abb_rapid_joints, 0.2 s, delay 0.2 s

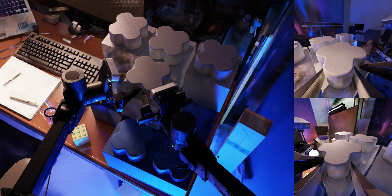R joints 35 94 80 11 14 0, 465 -36 328, 93 37 -8, 37 -93 0, 66. L joints -14 114 108 -1 55 8, 505 26 324, 35 -93 -10, -94 -35 0, 65. Camera 24 -10 994, 53 0 -85, -2 -100 -1
T_ROB_R: MoveAbsJ [35.1,94.2,80.2,10.9,13.6,-0.4], vmax, fine, tool0;
T_ROB_R: g_MoveTo 65.5;
T_ROB_L: MoveAbsJ [-14.4,114.4,107.6,-0.5,54.6,7.5], vmax, fine, tool0;
T_ROB_L: g_MoveTo 65.1;

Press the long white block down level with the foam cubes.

T_ROB_R: MoveAbsJ [34.8,94.2,79.9,11.3,14.4,-0.3], vmax, fine, tool0;
T_ROB_R: g_MoveTo 65.8;
T_ROB_L: MoveAbsJ [-14.4,114.3,107.6,-0.7,54.6,7.2], vmax, fine, tool0;
T_ROB_L: g_MoveTo 66.2;
